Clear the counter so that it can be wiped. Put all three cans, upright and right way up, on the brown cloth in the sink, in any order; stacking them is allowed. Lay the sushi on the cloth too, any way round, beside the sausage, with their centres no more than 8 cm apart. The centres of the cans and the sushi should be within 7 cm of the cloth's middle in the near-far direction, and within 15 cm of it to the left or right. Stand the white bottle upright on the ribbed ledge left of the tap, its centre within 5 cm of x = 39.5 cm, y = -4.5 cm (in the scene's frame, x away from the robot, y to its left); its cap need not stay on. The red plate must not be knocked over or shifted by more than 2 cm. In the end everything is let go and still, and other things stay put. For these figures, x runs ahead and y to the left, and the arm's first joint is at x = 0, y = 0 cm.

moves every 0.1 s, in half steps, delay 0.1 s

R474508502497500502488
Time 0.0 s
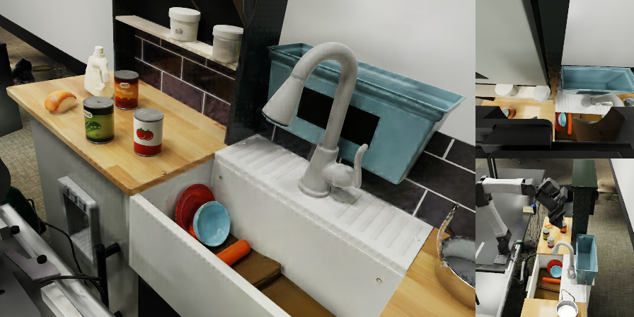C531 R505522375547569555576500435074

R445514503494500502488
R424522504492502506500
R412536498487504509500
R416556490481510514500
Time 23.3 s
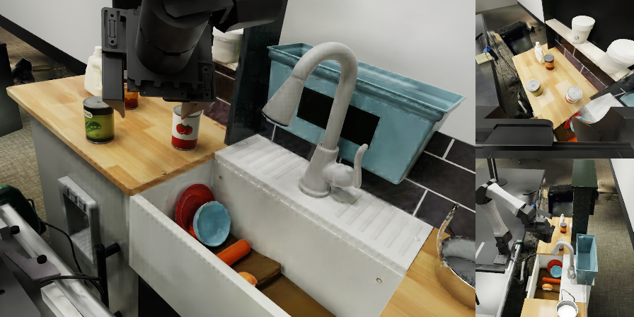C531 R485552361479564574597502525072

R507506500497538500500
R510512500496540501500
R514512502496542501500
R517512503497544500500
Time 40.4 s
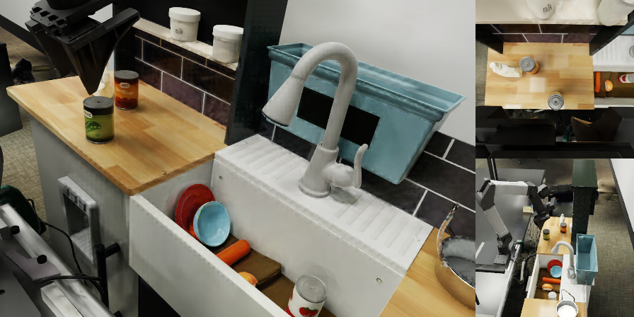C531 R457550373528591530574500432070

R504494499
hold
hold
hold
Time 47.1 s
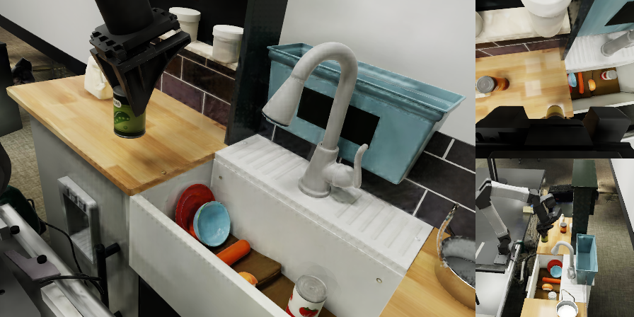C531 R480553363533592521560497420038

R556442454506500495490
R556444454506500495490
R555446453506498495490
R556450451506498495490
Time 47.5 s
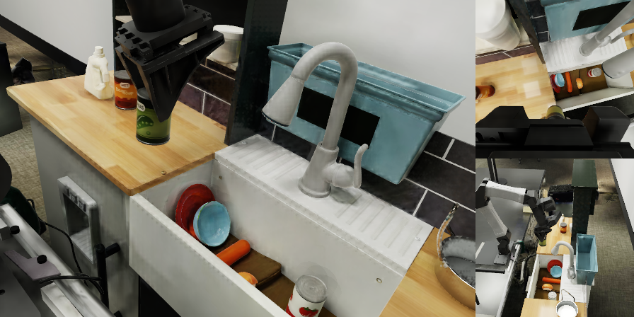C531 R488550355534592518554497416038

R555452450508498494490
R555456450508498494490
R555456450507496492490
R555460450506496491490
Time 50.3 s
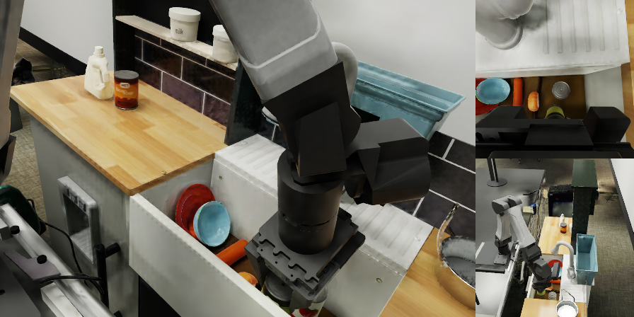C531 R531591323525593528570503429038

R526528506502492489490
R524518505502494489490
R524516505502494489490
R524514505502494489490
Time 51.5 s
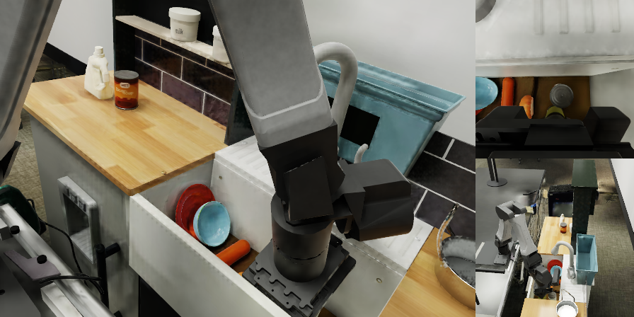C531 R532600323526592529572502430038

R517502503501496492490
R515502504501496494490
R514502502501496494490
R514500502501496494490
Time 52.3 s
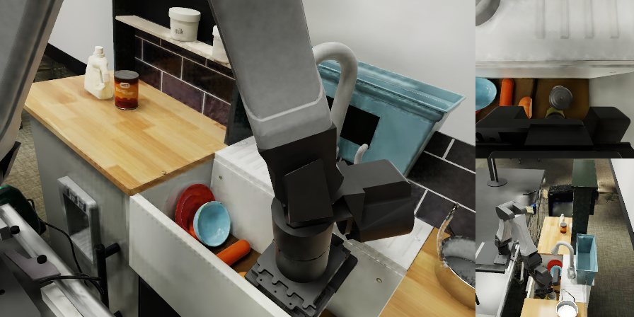C531 R534600323528591530573501432038

R506500501
R506498501
R506498501499500498533
R504498499499502498533
R504498499499502498531
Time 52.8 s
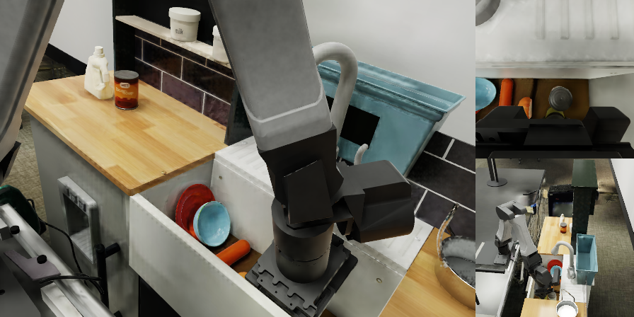C531 R534600323528591531573500432049

R500494500500502500511
R500494500
R499494498
R499494498
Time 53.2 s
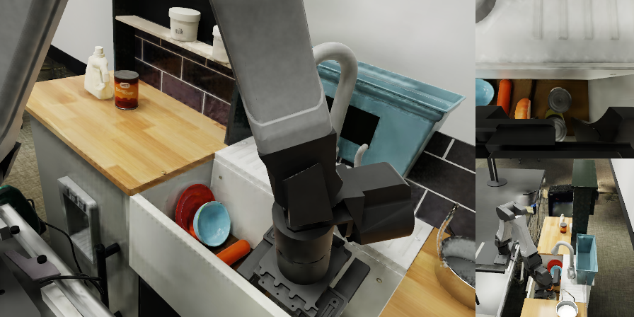C531 R534601323529591531573500432070

R499494498
R497472500
R497452500
R497428500502500499500
R502410499504500495500
R497400500510498490500
R486400498516496488500
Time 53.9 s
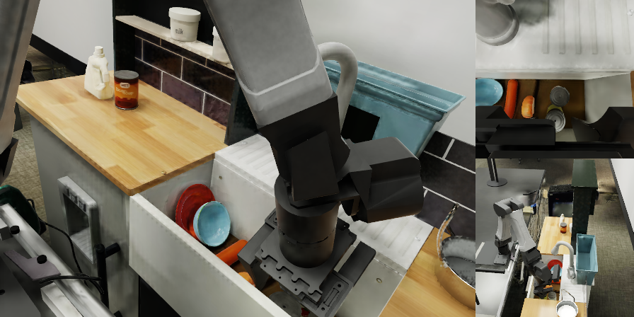C531 R534592323530590531573499432070

R468408501524492485500
R452418505530488480500
R431442514536484481500
R422460522540482480500
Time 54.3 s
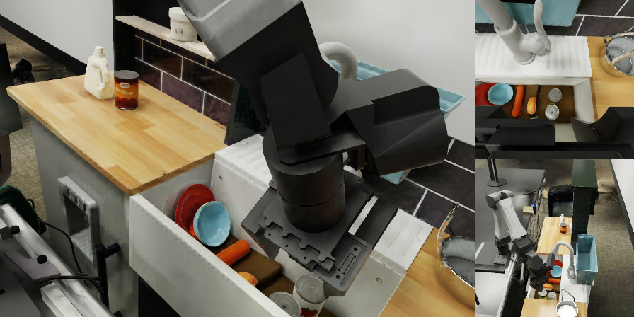C531 R533576322542582540573496432070

R422464540541480478500
R429460552538478474500
R440452567533478474500
R449450569528480477500
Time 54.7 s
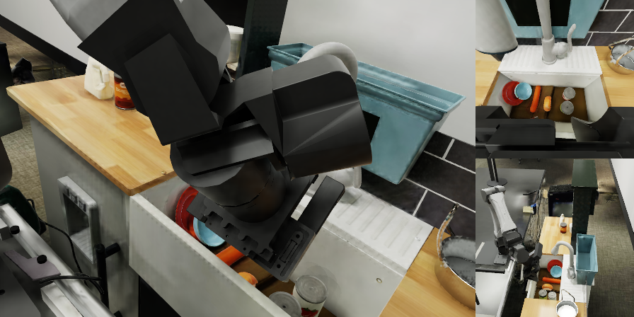C531 R520571325545569556577502436070

R449456572521482482500
R443464579519482489500
R437476580518480494500
R437482576517480500500
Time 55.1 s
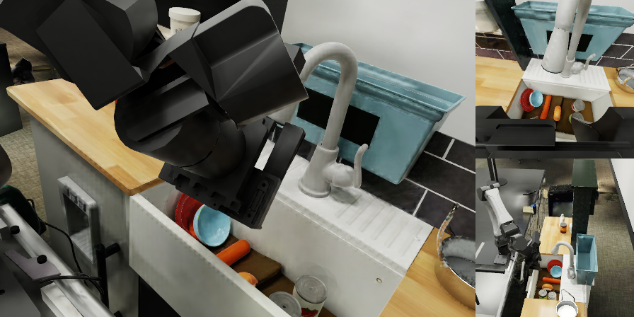C531 R513564335547558566583498444070

R434490573517480500500
R433494574517478500500
R432498572519476499500
R434500573520474500500
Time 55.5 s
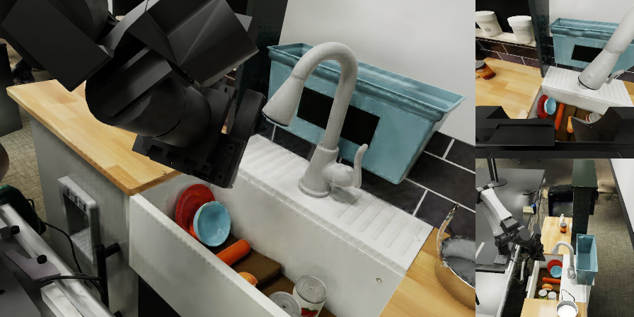C531 R504561347540552575589498454070

R436500572519474499500
R437498573517472500500
R440496574517472500500
R444494573516476498500
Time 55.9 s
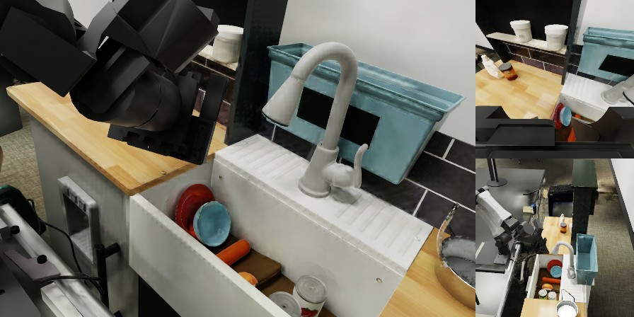C531 R493561358527546585595500470070

R445496570516478498500
R448498568514480499500
R457498566512484499500
R460500567510486500500
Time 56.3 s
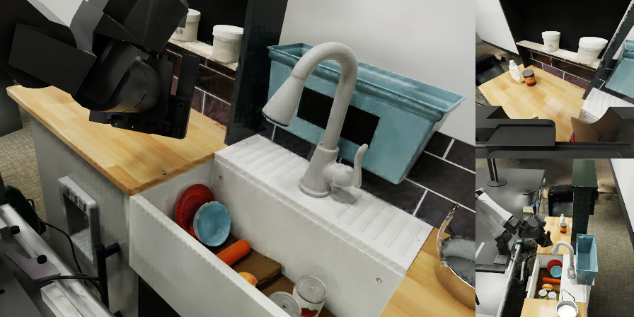C531 R482560372509539592599501489070

R458498568510486500500
R460496567509488499500
R479496545507496500500
R485492543506498498500
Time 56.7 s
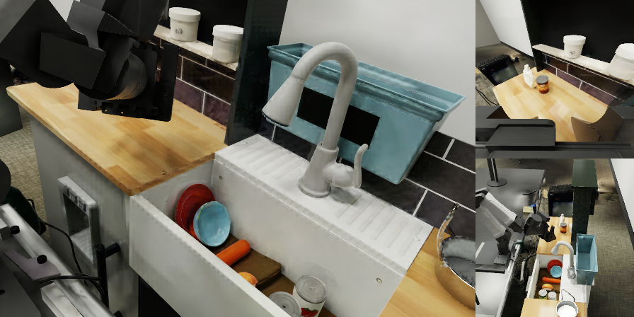C531 R473560382496537593600503503070

R486486545508498497500
R481486549508494497500
R490480540509496499500
R501474539510500497500
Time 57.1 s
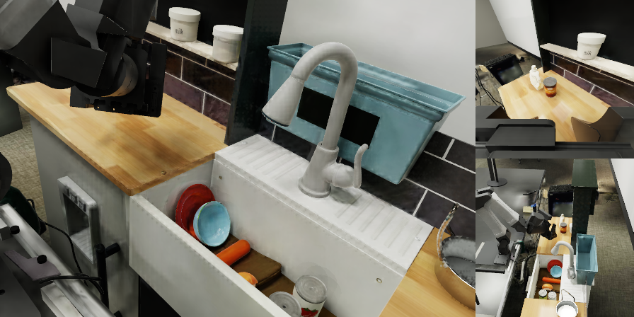C531 R469562386492537593600504507070

R500474537509500496500
R494478536508498497500
R495480534508498497500
R497482530506500498500
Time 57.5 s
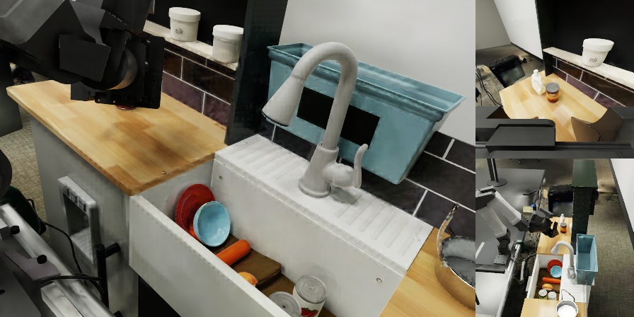C531 R467560390490535593599503510070

R497482527506500498500
R496482528506500498500
R497484527506500498500
R499486523
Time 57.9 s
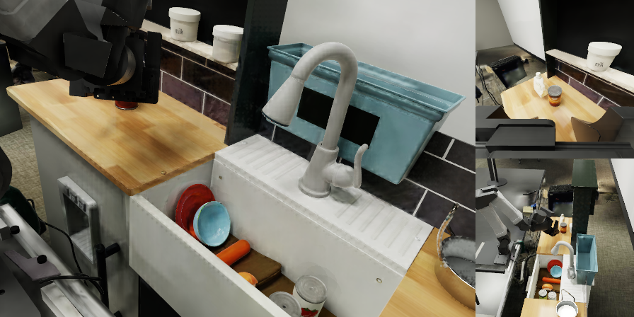C531 R466560392487534593599502513070

R503486518
R506486515504504499500
R505486514504504499500
R505488514
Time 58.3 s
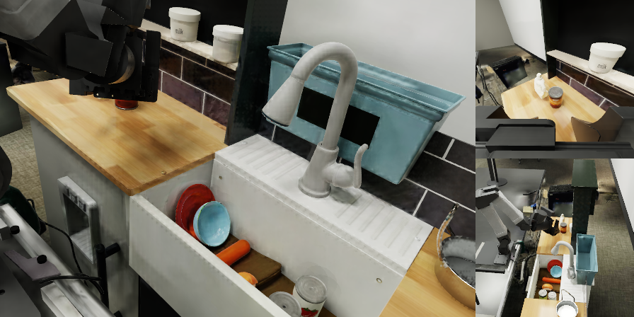C531 R465559393487533593599502513070

R504488512
R503494508
R502498503
hold
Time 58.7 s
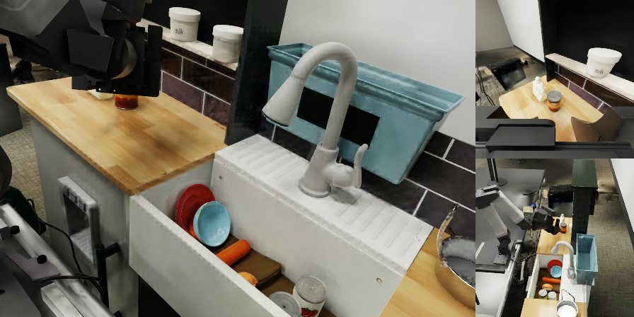C531 R466558395488532594599502512070

hold
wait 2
R493510525
R488518548
R490514544
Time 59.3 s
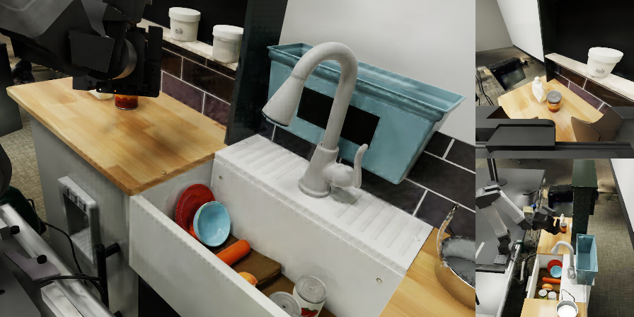C531 R465559397488533594599502512070

R497504544
R505494544508504497500
R503498548506504498500
R500500537
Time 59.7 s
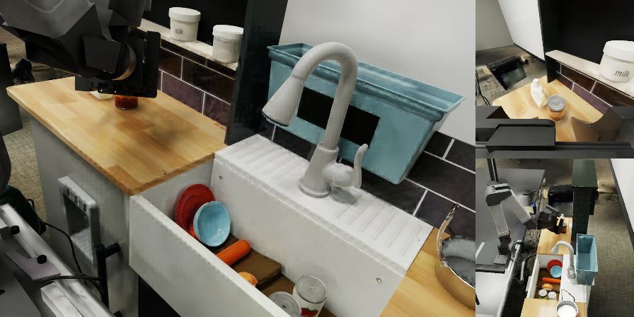C531 R463562405487533593599503513070

R501500529
R503500525
R502502523
R501504519
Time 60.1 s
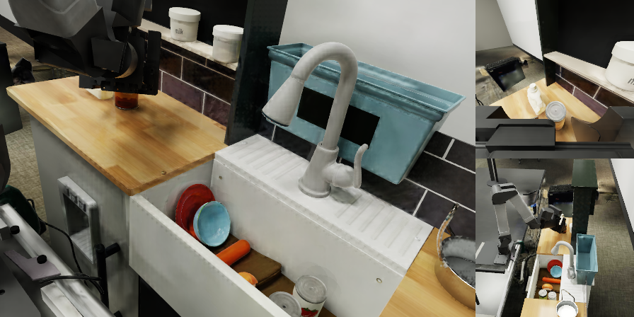C531 R463563409488533594599502512070

R499502518
R500502517
R499502516
R500502510
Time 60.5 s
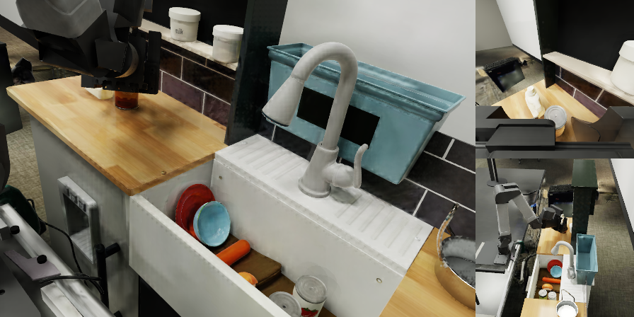C531 R463564412488532594599502512070

R501502504
hold
hold
R501500502500500500460
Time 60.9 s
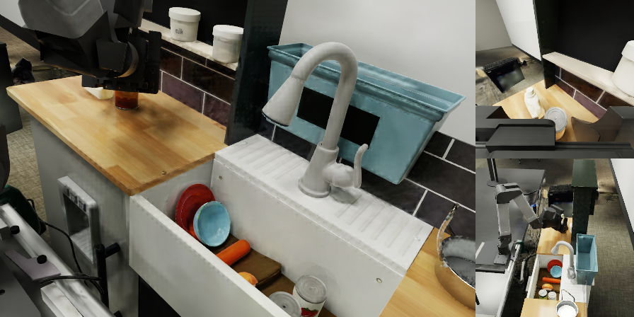C531 R463564412488532594599502512070

R501500502500500500460
R500502500500500500460
R500502500500500500462
R502502499500500500463
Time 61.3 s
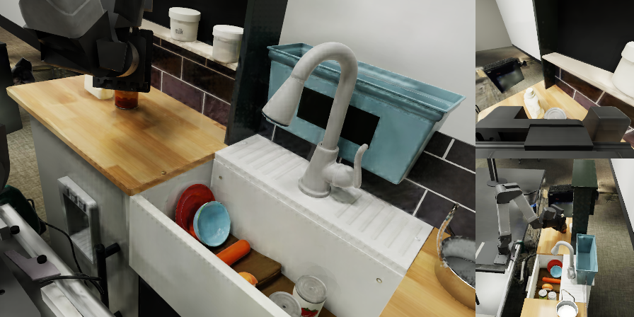C531 R463564412489532594599502511038

R500502497500500500463
R500502497500500500463
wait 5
R500504497
R500504497
R500504497
R498504497
R498502497
hold
R500502497
hold
hold
R499502498
R499502498
hold
R500502497
hold
hold
hold
R504486492
R509470486499502498490
R519458471499506498490
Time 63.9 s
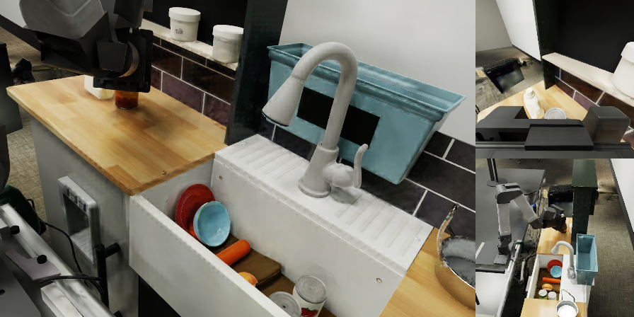C531 R463563412489532594599502511038

R532450459499512498490
R547460443499516498490
R552476432496518501490
R553492424492518503490
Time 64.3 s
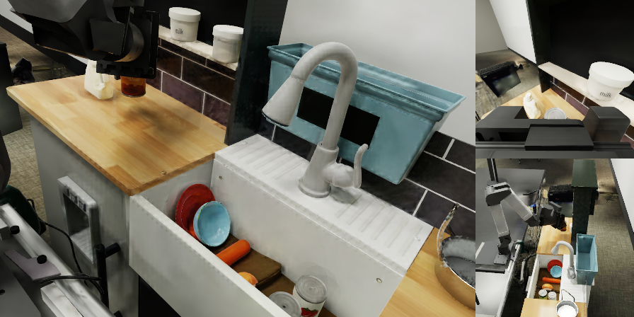C531 R468555407496529596600500504038

R549496425492516503490
R543498424494514502490
R539498424494512502490
R537500426496510501490
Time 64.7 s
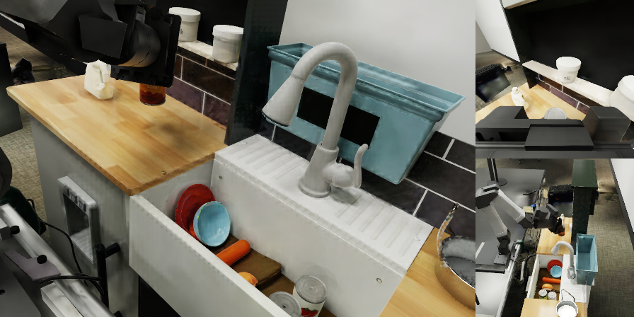C531 R479553395510530595599501490038

R537502426496510501490
R536506427496508501490
R533510426496508501490
R531512428496508501490
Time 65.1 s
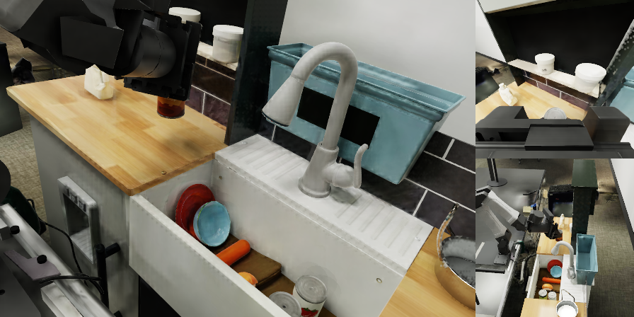C531 R490552382523530593597501475038

R528512430496508501490
R526514431497508502490
R526516431498508501490
R524522431498508501490
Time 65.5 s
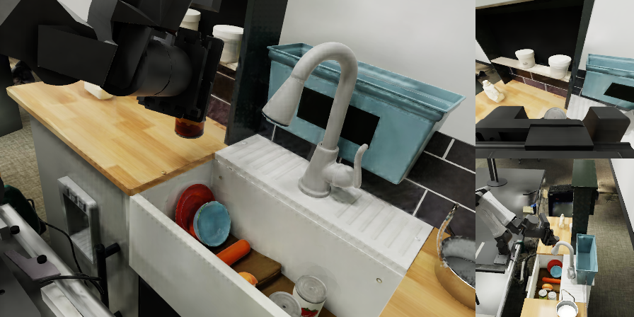C531 R498553371533531589594502465038

R522524432498508501490
R522526435499508498490
R521528437500510497490
R522530439500510497490
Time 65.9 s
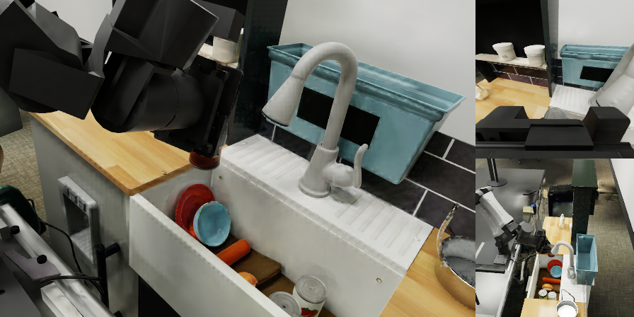C531 R506558357545533583587503451038

R527528443501510494490
R539520444501510492490
R548512447502510489490
R559506452502510486490
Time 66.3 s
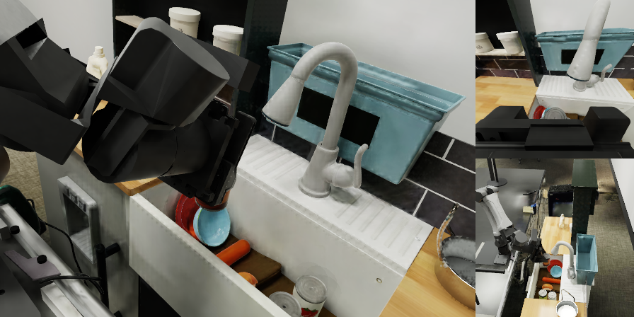C531 R510565347553536577581507441038

R567500456503508483490
R580494464500504480490
R594484469501502477490
R607474476500500473490
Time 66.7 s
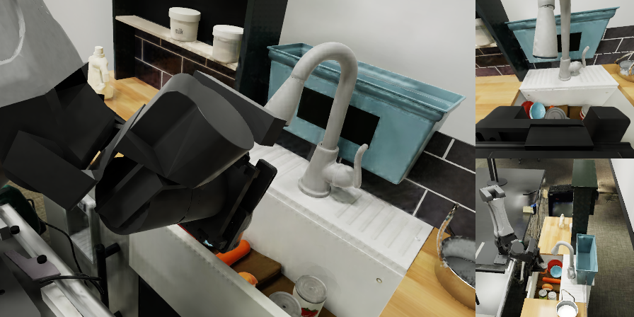C531 R517572338558539571574511434038

R610472481499500471490
R599476487498498474490
R591482488498498477490
R579486489499498478490
